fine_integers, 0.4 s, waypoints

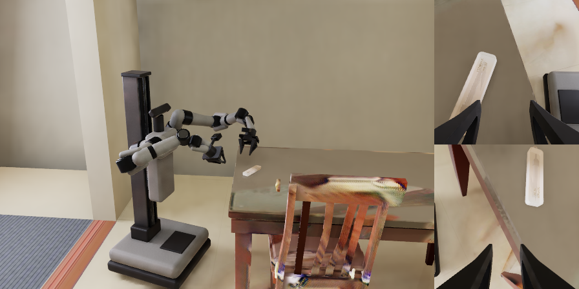R 463 -128 833, 35 61 -71, 94 -20 29, 27. L 529 42 830, 1 -71 -71, -100 -2 1, 47. Base. Camera 1116 -1757 1565, -36 87 -34, 92 38 0
46283,-12817,83323,-19961,-18210,-10592,2690,52879,4217,82967,17769,-17423,7322,4730,0,0,0

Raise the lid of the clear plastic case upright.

46277,-12784,83379,-19945,-18238,-10612,2750,52914,4184,82911,17810,-17406,7351,4681,1333,1529,-115
